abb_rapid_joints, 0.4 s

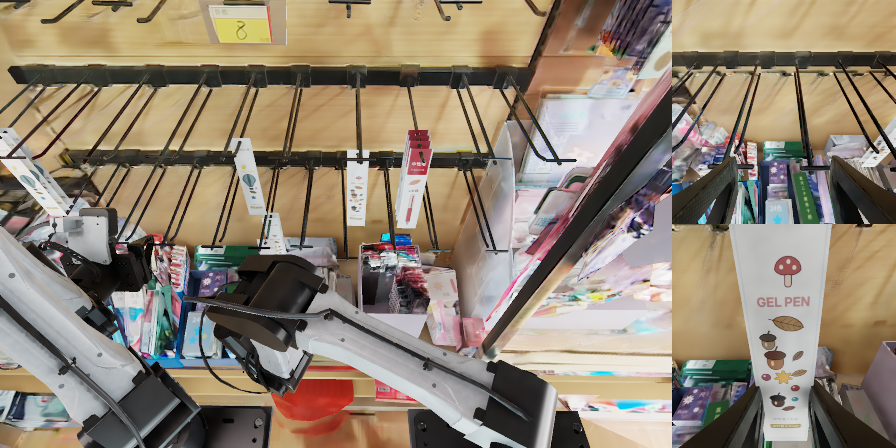R joints 64 178 79 71 61 24, 326 144 318, 98 0 -22, 0 -100 0, 32. L joints 51 114 14 69 46 23, 288 352 521, 93 0 -36, 1 -100 1, 62. Camera -82 -1 1051, 61 2 -79, 2 -100 -1
T_ROB_R: MoveAbsJ [64.0,178.1,79.4,71.3,61.4,24.5], vmax, fine, tool0;
T_ROB_R: g_MoveTo 32.2;
T_ROB_L: MoveAbsJ [50.5,114.1,14.1,68.6,46.0,23.2], vmax, fine, tool0;
T_ROB_L: g_MoveTo 61.6;

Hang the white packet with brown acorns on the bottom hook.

T_ROB_R: MoveAbsJ [63.2,179.2,81.3,71.2,60.7,23.7], vmax, fine, tool0;
T_ROB_R: g_MoveTo 0.0;
T_ROB_L: g_MoveTo 62.2;
